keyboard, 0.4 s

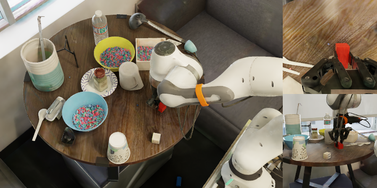R 79 1243 755, -1 100 0, -64 0 -77, 30. Camera 1284, 1 84 54, 100 -1 0

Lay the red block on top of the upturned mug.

> a53 r65 w54 x30
